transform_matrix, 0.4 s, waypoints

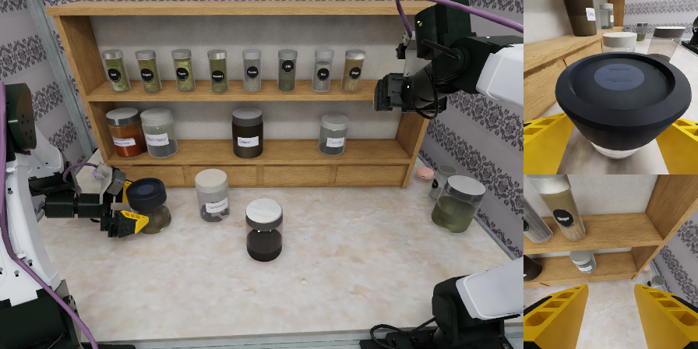R 356 -296 302, 84 -11 -54, -13 -99 1, 58. L 340 277 54, 28 -92 -29, -96 -28 -3, 92. Camera -229 12 530, 82 -3 -57, -4 -100 0
right matrix: 0.533 -0.130 0.836 0.356 -0.061 -0.992 -0.115 -0.296 0.844 0.010 -0.536 0.302; gripper: 0.058
left matrix: 0.054 -0.959 0.279 0.340 -0.285 -0.283 -0.916 0.277 0.957 -0.031 -0.288 0.054; gripper: 0.092

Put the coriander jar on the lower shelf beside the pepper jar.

right matrix: 0.538 -0.122 0.834 0.357 -0.056 -0.993 -0.109 -0.295 0.841 0.012 -0.541 0.302
left matrix: 0.074 -0.960 0.269 0.335 -0.238 -0.279 -0.930 0.265 0.968 0.005 -0.249 0.038; gripper: 0.093
